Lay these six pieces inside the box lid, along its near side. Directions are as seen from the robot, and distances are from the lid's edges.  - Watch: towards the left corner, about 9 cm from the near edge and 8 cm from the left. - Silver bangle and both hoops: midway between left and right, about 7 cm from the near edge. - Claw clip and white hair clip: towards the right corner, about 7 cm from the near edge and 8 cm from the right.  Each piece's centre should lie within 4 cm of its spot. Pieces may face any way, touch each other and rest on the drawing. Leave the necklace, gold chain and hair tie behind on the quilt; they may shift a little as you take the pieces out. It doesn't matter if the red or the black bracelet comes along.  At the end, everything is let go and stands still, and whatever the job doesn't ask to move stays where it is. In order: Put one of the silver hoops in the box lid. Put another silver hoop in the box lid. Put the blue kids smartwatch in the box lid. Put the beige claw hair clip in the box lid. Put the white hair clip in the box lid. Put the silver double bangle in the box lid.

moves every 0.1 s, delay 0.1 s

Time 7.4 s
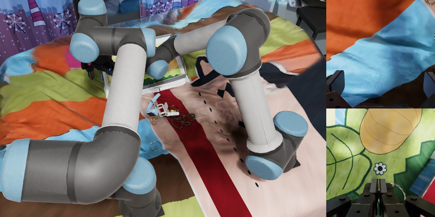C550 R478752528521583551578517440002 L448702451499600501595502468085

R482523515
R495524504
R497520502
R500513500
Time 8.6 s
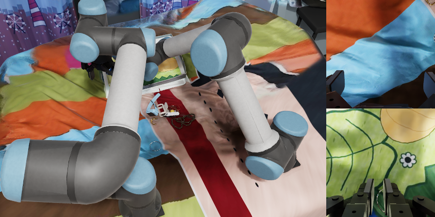C550 R473761531522583551578516440012 L448702451499600501595502468085

hold
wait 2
R502493491499498500500
R504485482499496500500
R517482465497488498500
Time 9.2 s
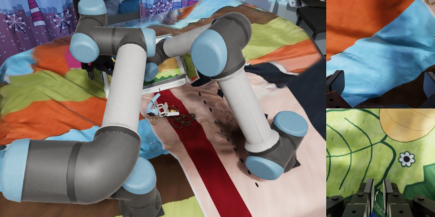C550 R474760530522583551579516440012 L448702451499600501595502468085

R528485455497482497500
R538495446496477496500
R538501445497477497500
R539508444497476496500
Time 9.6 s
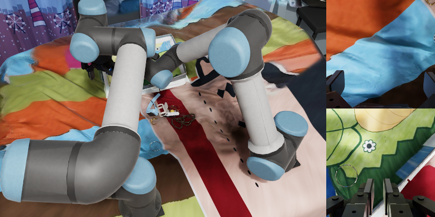C550 R486758512513585551592509462012 L448702451499600501595502468085

R539510445497476496500
R537512447497477496500
R536512449498478496500
R528509459499482496500
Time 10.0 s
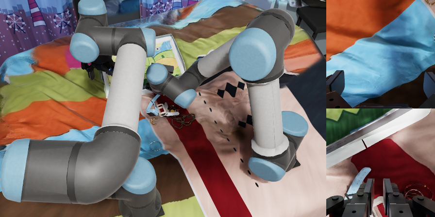C550 R501763493503586550599503489012 L448702451499600501595502468085

R523507468499485497500
R510502484500492499500
R504500492500496500500
R499497500
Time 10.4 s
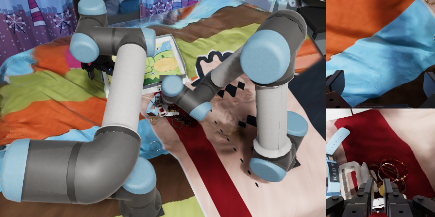C550 R507765485499587550600499502012 L448702451499600501595502468085

R500498500
R499498500
R499498500
hold
hold
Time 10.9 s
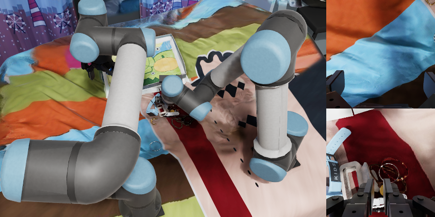C550 R507765484499587550600500502012 L448702451499600501595502468085

hold
hold
R507506505500497504500
R513512509499494508500
R520519514499491512500
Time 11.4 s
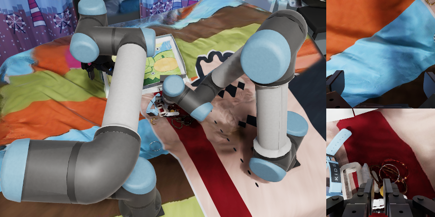C550 R509766486493587550600504506012 L448702451499600501595502468085

R521522515498490512500
R520524515499490511500
R516524514499492509500
R507522512499495505500
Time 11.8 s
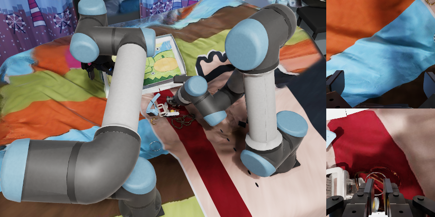C550 R514772491477585547597518516012 L448702451499600501595502468085

R501520510
R497515507
R498513506
R500508503
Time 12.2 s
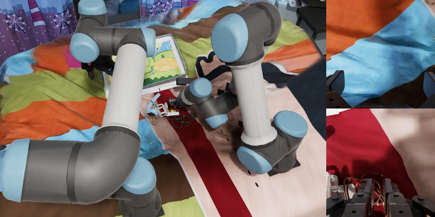C550 R514779494473585545596521519012 L448702451499600501595502468085

R500505502
R501502501
hold
R501502500500500500488
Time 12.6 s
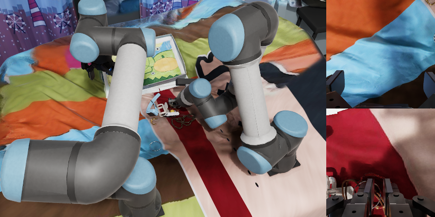C550 R514780495473585545596521519012 L448702451499600501595502468085

R501501500500500500488
R501501500500500500489
hold
R501494499
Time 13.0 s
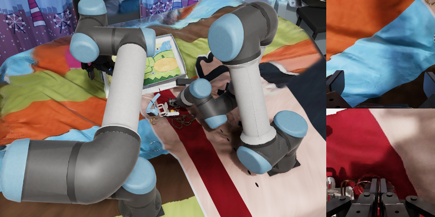C550 R514780495472585545596521519002 L448702451499600501595502468085

R501488499
R499481501
R497478504
R495475507
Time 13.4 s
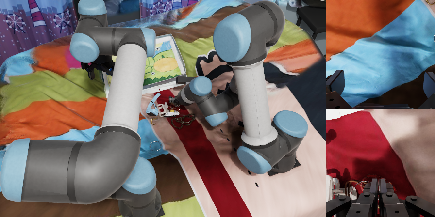C550 R514775495473585545596521519002 L448702451499600501595502468085

R494475509
R496483506
R498492503
R499498501
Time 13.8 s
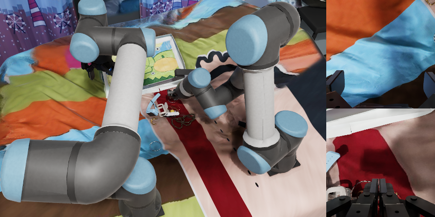C550 R513769497473585545596521519002 L448702451499600501595502468085

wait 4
R494488508500502500499
R488478515500504500499
R476467531501515500499
R468466540501524500499
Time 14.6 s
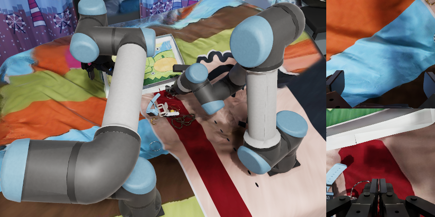C550 R510764501475585546597520515002 L448702451499600501595502468085

R459470550502536500499
R458478552502541500499
R459494551502542500499
R462504547502540500499
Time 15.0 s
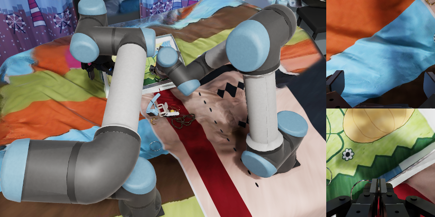C550 R496754518497584554594521473002 L448702451499600501595502468085

R474518531501526499499
R485524516501515499499
R496525503500503499499
R497520501
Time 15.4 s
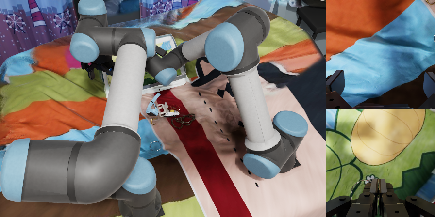C550 R487761529515583554581521445002 L448702451499600501595502468085

R499511499
R499507499
R500504498500500500514
R499503499500500500510
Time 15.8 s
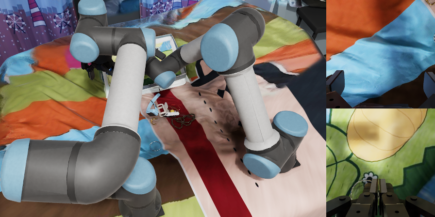C550 R487763529515583554581521446002 L448702451499600501595502468085

R500502499500500500510
R499502499
R500502498
hold
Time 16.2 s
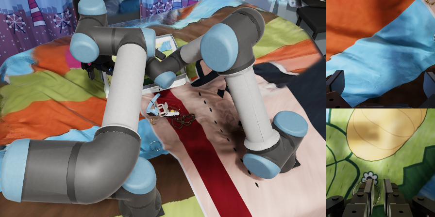C550 R487763529515583554581521446012 L448702451499600501595502468085

hold
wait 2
R499490496499501500500
R498479492
R496470477496511503520
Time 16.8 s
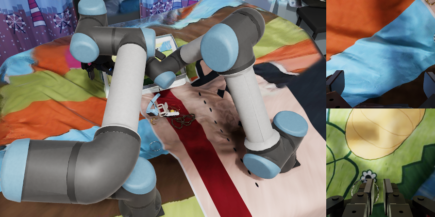C550 R487762528515583553581520445012 L448702451499600501595502468085

R495468464494520506520
R494480448491532510520
R494493440491537512508
R493505435491541515500
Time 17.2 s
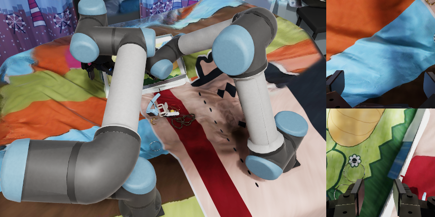C550 R486754514522589541562520424032 L448702451499600501595502468085

R492507435493541516500
R493508440495538516500
R494508443496536514500
R496506455497528512500
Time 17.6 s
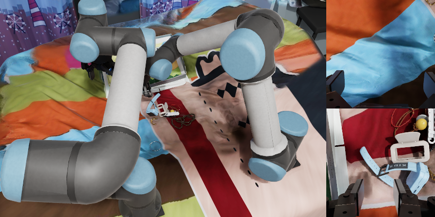C550 R484757492520596522513519403032 L448702451499600501595502468085

R496504464499522509500
R498501481500511505500
R499499491500505502500
R500498499
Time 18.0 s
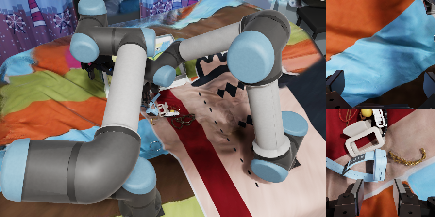C550 R483759480515598516487518402032 L448702451499600501595502468085

hold
hold
hold
hold
hold
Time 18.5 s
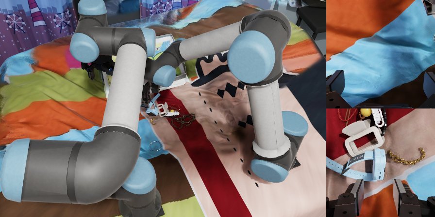C550 R483759480514598515487517402032 L448702451499600501595502468085

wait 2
R502512502
R503524504502500500500
R504533505
R504533505
R504529504
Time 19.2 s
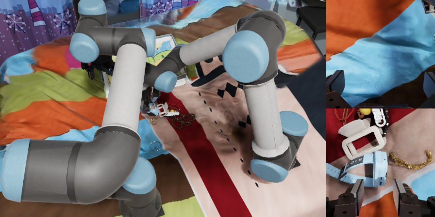C550 R484766481514598517487519403032 L448702451499600501595502468085

R503526504501500499500
R503520503
R502516503
R502511501
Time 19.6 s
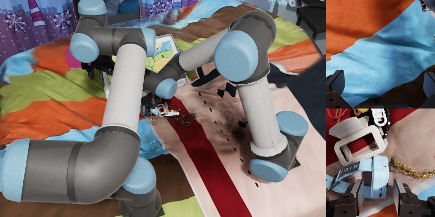C550 R485774483515597518487520403032 L448702451499600501595502468085

R501508501
R500504500500500500468
R500501500500500500468
R499498499500500500469
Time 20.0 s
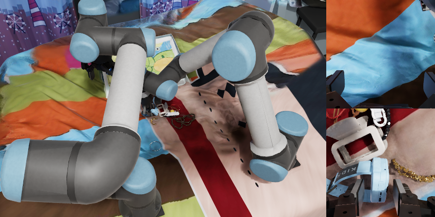C550 R485776483515597518487520403025 L448702451499600501595502468085

R499496499500500500483
R494488501500501500483
R490481503500500500483
R486476504
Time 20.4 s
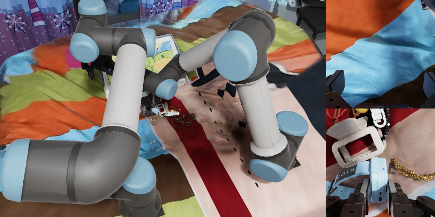C550 R484774483515597518487520403017 L448702451499600501595502468085

R487477503
R491485501
R495492500
R498498499
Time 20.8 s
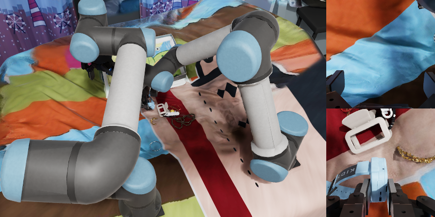C550 R481767484515597518487520403017 L448702451499600501595502468085

R497499499
R498499499
R498499499
hold
hold
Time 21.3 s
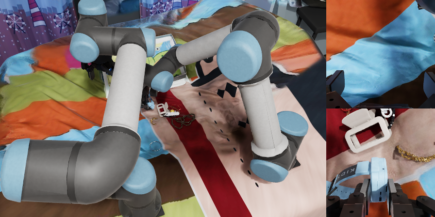C550 R481767484515597518487520403017 L448702451499600501595502468085

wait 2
R494491508500501501490
R488481515500501502490
R477471529501503508490
R471468538503505513490
R463472549505508521490
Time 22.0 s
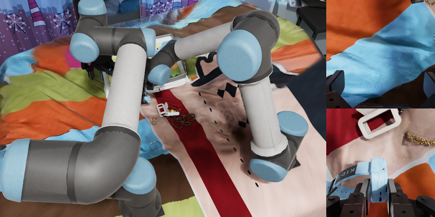C550 R474758492507598519483520404017 L448702451499600501595502468085

R460477553506510526490
R459487555508511528490
R460493554508511528490
R465506548508510523490
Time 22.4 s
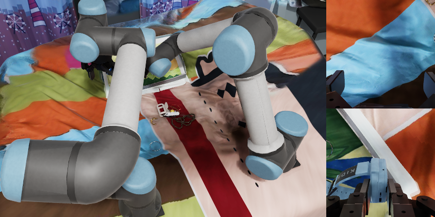C550 R458752510478593528464519409017 L448702451499600501595502468085

R470515542507508521490
R483523526505505512490
R493525514502503506490
R500523504
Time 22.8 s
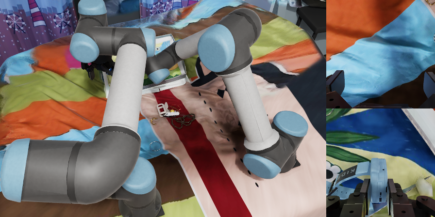C550 R450757520463585536454517413017 L448702451499600501595502468085

R501520502
R502512502
R502508501
R502504501500500499514
